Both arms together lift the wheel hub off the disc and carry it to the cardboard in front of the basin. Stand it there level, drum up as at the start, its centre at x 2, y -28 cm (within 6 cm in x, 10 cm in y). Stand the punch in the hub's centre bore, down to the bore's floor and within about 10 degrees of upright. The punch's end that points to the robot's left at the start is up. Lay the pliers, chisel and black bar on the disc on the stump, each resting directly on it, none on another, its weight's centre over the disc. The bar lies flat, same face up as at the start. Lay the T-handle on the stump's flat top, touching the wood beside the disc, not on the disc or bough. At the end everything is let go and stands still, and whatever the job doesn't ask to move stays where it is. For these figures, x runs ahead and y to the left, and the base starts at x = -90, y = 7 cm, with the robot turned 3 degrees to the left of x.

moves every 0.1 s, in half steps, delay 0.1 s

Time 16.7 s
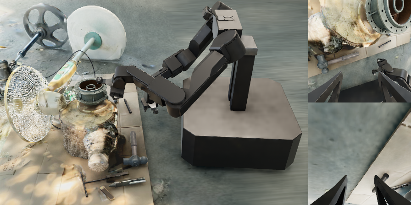C535 R490831701486595527408497461045e542750733 L450745617478588543508458590060e522705549

B521500493
B520500493
B520500493
B520500493
B521499492
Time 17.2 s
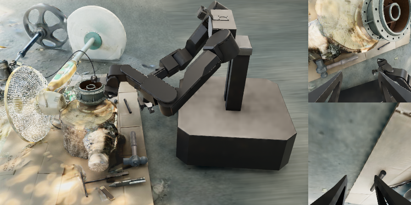C535 R485831704487595527407497463045e537750735 L444745620478588543509458590060e514705551

B521499492
B521499493
B521500493
B521500493
B521500493
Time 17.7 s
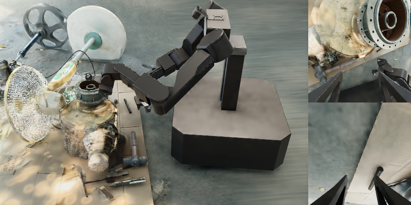C535 R480831707487595528406497465045e532750737 L437745624479588543511458590060e506705554

B521500493
B521500493
B520500493
B520500493
B520500493
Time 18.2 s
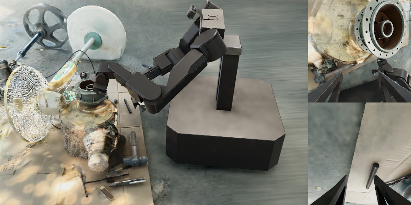C535 R474831709488595528406497466045e527750739 L430745627480588544513458590060e498705556

B521500493
B521500492
B521500493
B521500493
B521500493
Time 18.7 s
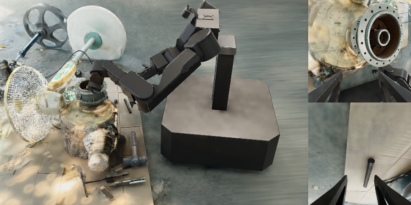C535 R469831712488595528405497468045e523750740 L424745631481588544514458590060e490705558

B521500493
B521500493
B521500493
B521500493
B516500495
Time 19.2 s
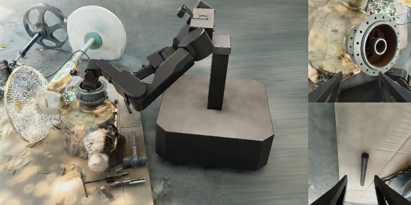C535 R464831715489595528405497470045e518750742 L417745635482588544516458589060e482705561

B511499497
B506499498
hold
hold
hold
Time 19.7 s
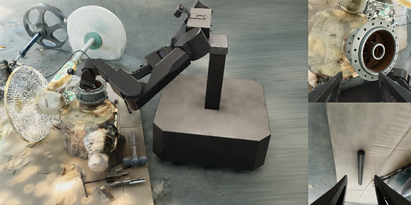C535 R462831717489595528404497471045e516750743 L414745636482588545516458589060e478705562

hold
R498508500
R498514502
R501516506
R498514502
R494512501
R492510499
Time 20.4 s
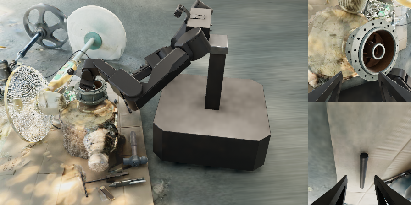C535 R463835718490595528404498471045e516750743 L414745636482588545516458589060e478705562

R487508498
R489510498
R489508498
R492510499500502500500
R489510498
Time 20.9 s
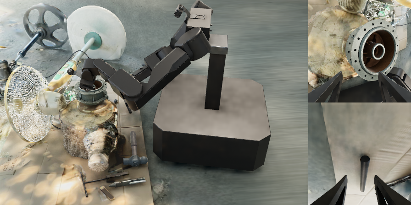C535 R463838719490595528404498471045e514749742 L414745636482588545516458589060e478705562

R489508498
R489508498
R488510500
R489508498
R490508500
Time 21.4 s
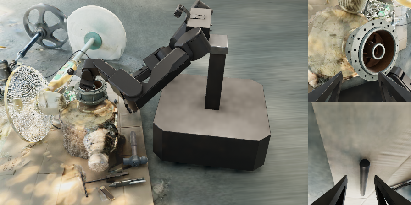C535 R462841719490595528404498472045e513749740 L414745636482588545516458589060e478705562

R491512497
R491510497
R491510497
R489510496
R491508495
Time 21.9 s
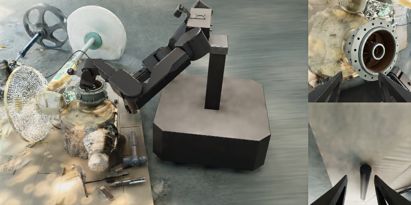C535 R462844720490596528404498472045e511748738 L414745636482588545516458589060e478705562

R493508495
R491508495
R491508495
R500500500
R500500500500500500500
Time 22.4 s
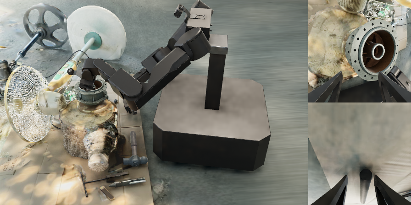C535 R462846720490595528404499472044e510748736 L414745637482588545517458589060e478705562

hold
hold
hold
hold
R500500500500500500460
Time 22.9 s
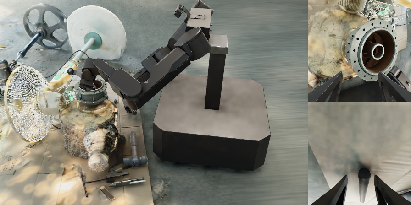C535 R461846720490595528404498472044e510748737 L414745637482588545517458589060e478705563

R500500502500500500460
R500466502500500500469
R498430502500500500484
R486410499495500507484
R482406493495500507484
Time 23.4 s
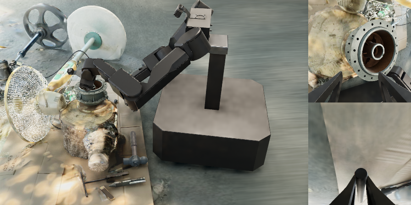C535 R463838722493595531404502472016e513748741 L414745637482588545517458589060e478705562

R487442484495498507490
R489478484495498507490
R501500494
R504504499
hold
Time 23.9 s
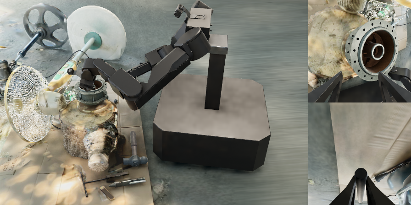C535 R461828720491595528404499472016e516749746 L414745637482588545517458589060e478705562

hold
hold
hold
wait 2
R492458491486508502490
R482414481470516505490
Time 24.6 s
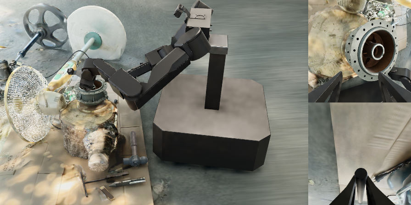C535 R462827720491596528404499472016e517749746 L414745637482588545517458589060e478705563

R463386474462520513490
R461382473464520515490
R463382466464518515490e519516491
R468388449460518513490e508516478
R470392459466516512490
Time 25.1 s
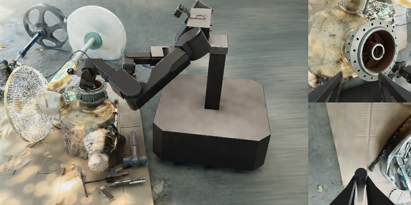C535 R457801715487599500401487491016e524752749 L414745637482588545517458589060e478705563

R466390468465520510490
R469392461465516510490e477462553
R471388475472512511490
R462376495477516516490
R461374477470516516490e473460541
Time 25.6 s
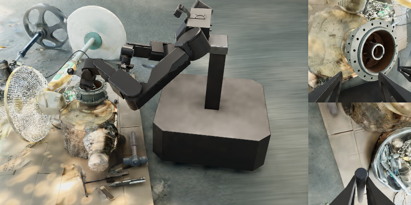C535 R452775708480594473402483514016e523749755 L414745637482588545517458589060e478705563

R467376465468512514490e472460536
R469376475472512515490
R469376475468516516490
R468376467466516514490e475470517
R464376458464514515490e466464516
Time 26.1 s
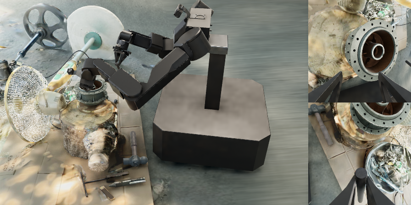C535 R445748702467581452408483536016e519742761 L414745637482588545517458589060e478705563

R467378463471512518490
R464392460468516514490
R461396444464516513490e460484481
R451400419462512515490e450482468
R450412424470512516490
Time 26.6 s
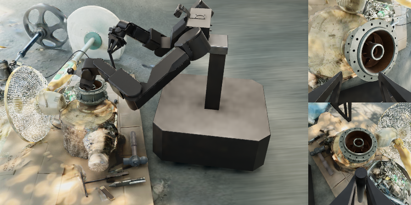C535 R436724693451561437417490555016e513739759 L414745637482588545517458589060e478705563

R449444420472510511490
R452464415473506509490
R449478430476508504490
R449484434478508504490e467500443
R450486428480506504490e467498441
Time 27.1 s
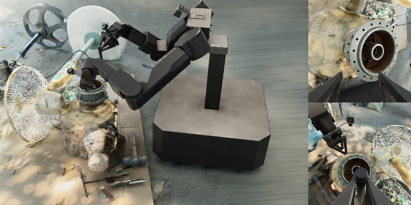C535 R425714678440543432424497565016e505740747 L414745637482588545517458589060e478705563

R455488431485504505490
R468484445489502504490
R476492456494500501490
R473498462
R474498460496498503490
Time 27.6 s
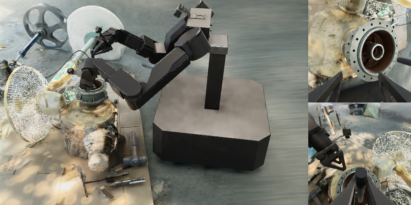C535 R417715668436536432427502569016e502740738 L414745637482588545517458589060e478705563

R481498461
R484494466
R486490470e481482495
R486486470497498505490e479482498
R487490474
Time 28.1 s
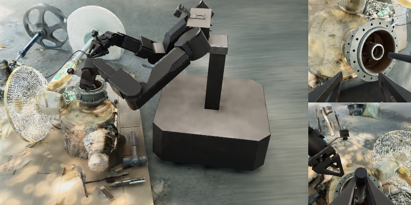C535 R413718663436535432428503569016e500739735 L414745637482588545517458589060e478705563

R487494482
R487492482
R491486481
R494482481
R496480480497498505490
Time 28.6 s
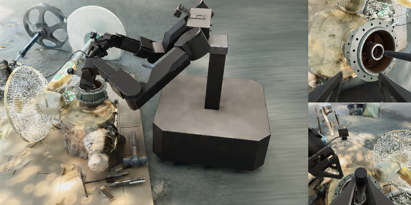C535 R411719662436536432428503569016e498738735 L414745637482588545517458589060e478705563

R496480480
R496482480
R498482480
R499484486
R499492494e492492503
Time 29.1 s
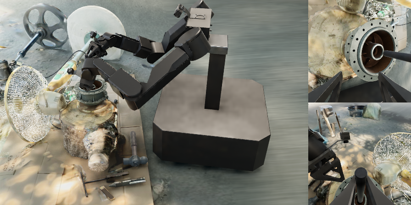C535 R411718660436534431427503569016e498737734 L414745637482588545517458589060e478705563

hold
hold
R497504507
R497504509
R497504509
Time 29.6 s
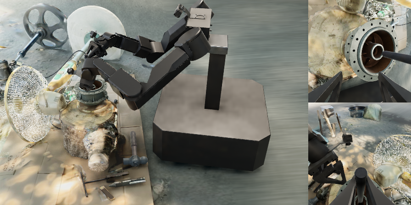C535 R411717658436534431427502568016e497736734 L414745637482588545517458589060e478705563

R497502507
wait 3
R502500500
R504502501
R507502503
R509502503
R508510501
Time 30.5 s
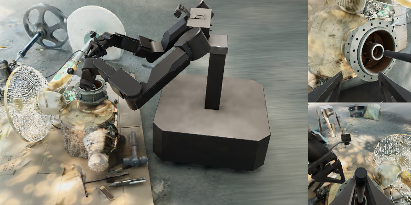C535 R411717660436534431427502569016e497736735 L414745637482588545517458589060e478705563

R508518499e506504511
R508528499e508506513
R508536499
R507534495
R507538495
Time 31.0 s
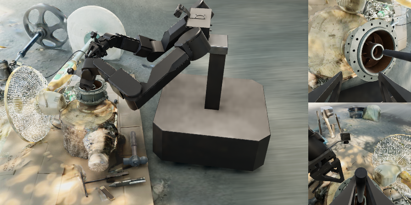C535 R411718660435532431427502569016e498736737 L414745637482588545517458589060e478705563

R506542497
R506546497
R506546499
R506544499
R506556499
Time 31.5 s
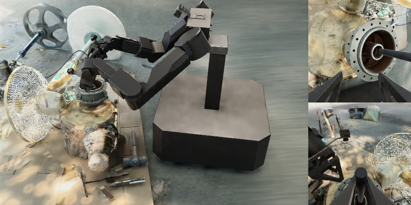C535 R411722660435531430427502569016e499737737 L414745637482588545517458589060e478705563

R506568497
R506580497
R506586499503500495490
R504562501
R504560501503502493490
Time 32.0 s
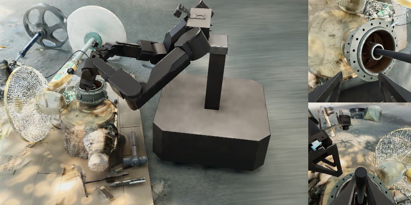C535 R411732658436531430427501568016e501740737 L414745637482588545517458589060e478705563

R506554499
R507554495e509510504
R508544497e507506505
R507542503
R506538501
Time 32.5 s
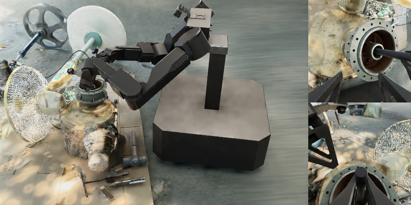C535 R411740658435532431427501569016e502741737 L414745637482588545517458589060e478705563

R508540499
R508540499
R508540499
R508538499
R508536499
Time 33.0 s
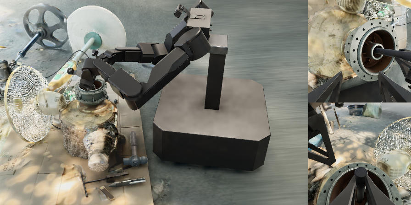C535 R410743658435532431427502569016e503741737 L414745637482588545517458589060e478705563

R508530499
R508526499
R508522499
R508522499
R506518499
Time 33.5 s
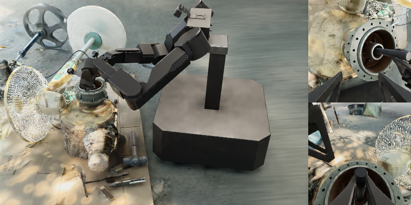C535 R411745658435532431427502569016e503742737 L414745637482588545517458589060e478705563

R504512499
R504512499
R504510499
R504510499
R504510499
R502508500
R502508500
R502506500
R502506500
R502506500
R502506500
R502506500
R502506500
R500506500
R500506500
R500506500
R500506500
R500506500
R500506500
R500506500
R500500500500500500529 L498508502
R500496500500500500529 L495514505
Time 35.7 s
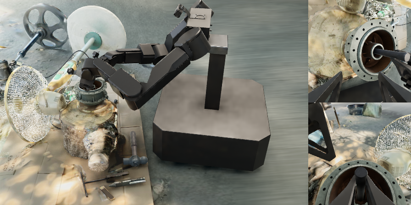C535 R411746658435532431427502569017e504743737 L414745637482588545517458589060e478705563

R518484523498506488540 L495520505
R532458543496514480522 L492526501
R525438538493512493511 L494522503
R511440528491512496500 L497528507
R505456528491518483500 L497530509
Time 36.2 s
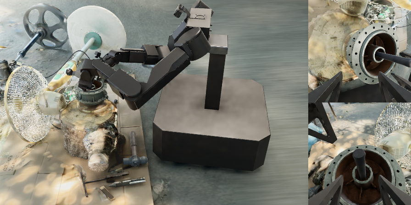C535 R417749665437545436434514574059e509746739 L412746637481587545516458589060e477706563

R503464526490520479500 L497536507
R499466514490520479500 L497538507
R491464506490518479500 L499542508
R490466500488518480500 L499540508
R485470505490520479500 L499540506
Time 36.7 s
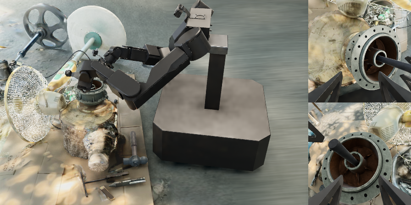C535 R419752672441561446456531584059e511748736 L410749638480587545517458589060e476707565

R481470508490520479500 L499540506
R479470506490520479500 L499542506
R474472511492522479500 L501542506
R470468512494520479500e454466494 L501542506
R472470511494520479500e451460501 L499540506
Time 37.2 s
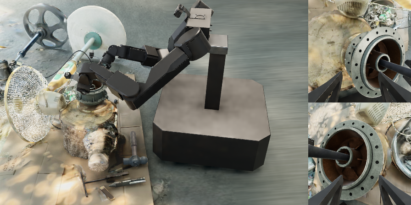C535 R419756676452574453483545588059e508748731 L408753640480587545517458589060e476709567

R472476511496518478500 L499540508499502496500
R472486511496520478500 L499540508
R470492493495516485500 L503538504
R468484481495510495500e461464497 L504534501
R470482483496506499500e465464506 L505530503
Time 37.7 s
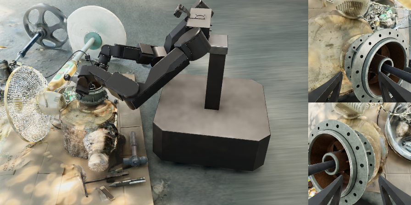C535 R417761677464582456509550586059e502743729 L407757641481587546518457589060e475710569

R471482499505502503500 L505528503
R471482509503506504500 L507528503
R474482503500506502500 L507526503
R473476497499506504500e473470507 L507528503
R472472489499504504500e470468505 L507528503
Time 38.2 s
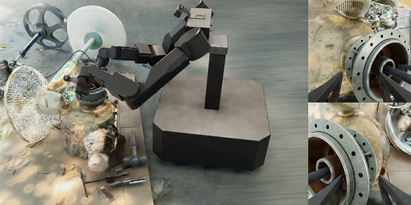C535 R416765676468584457515549586059e498739729 L406757641481587546517457589060e475710570

R473470497503500506500 L507526503
R473470509501504506500 L507526503
R478468502499504508500 L507524503
R478462500500502510500 L507524503
R478462500500500510500 L509522503
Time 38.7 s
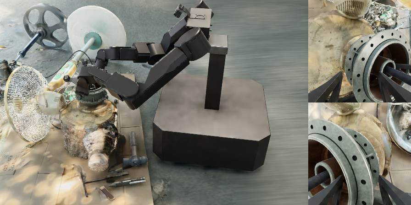C535 R415766675470585458516549586059e496737729 L406758641481587545517457589060e475711570

R480462500500500510500 L506518501
R480462500497502509500 L502510502
R482468499499500508500 L500504500
R490480500
R495490497
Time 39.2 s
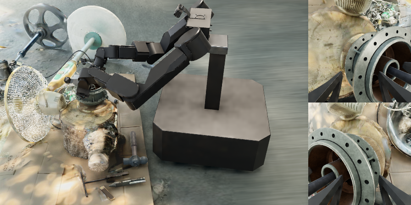C535 R413763675467584458516549586059e495736730 L407761642482587545517458589060e475712571

R498496498
R498500498
hold
R500500498500500500460 L500502500500500500460
R500500498500500500460 L500502500500500500460
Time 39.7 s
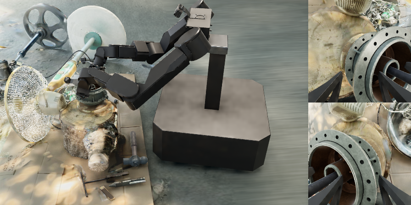C535 R413762675466584458515549586053e495735730 L407761642482587545517458589053e475712571

R500500498500500500460 L500502500500500500460
R501500496498500500469 L500502500500500500469
R501500494498500500469 L500502500500500500469
R501500496498500500469 L500502500500500500469
R502474498 L502476502
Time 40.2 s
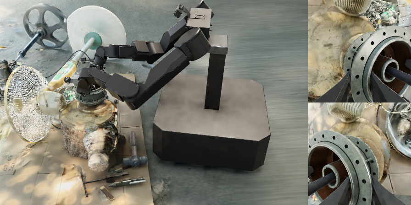C535 R412762676466584459516549586032e495735730 L407761642482587545518458589032e475712571

R502448500 L503450504
R512436522 L513442526
R516428544500498510490e502480565 L520434553501500508490
R508428543499498516490e502478567 L512434553504504509490
R508434554501498516490 L513442559506504511490
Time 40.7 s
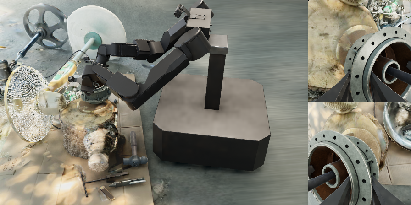C535 R419761679472586458519548586031e496735735 L413760645486590542513459591032e474712572

R512442559499500516490 L515446562504502513490
R521448561499500514490 L525450571504504511490
R526458566498500513490e532490578 L529462572504506509490
R528462566498500513490e533484582 L531464572506504509490e490520536
R526460568500500512490 L533464571506504509490e493522538
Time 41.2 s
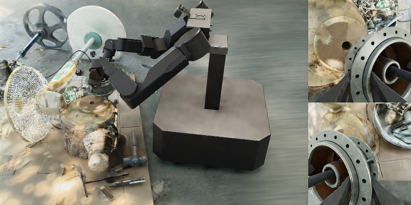C535 R428759694471586458518548586031e504736751 L422758660484590541514461591032e472715579

R528462566498500513490 L533466571507504507490
R528462566498500513490 L533464571505504507490
R526462568498502513490e541478572 L533462571506504509490
R527462570498502511490e542470576 L534464575508504509490
R529462572502502512490 L536464575508504509490
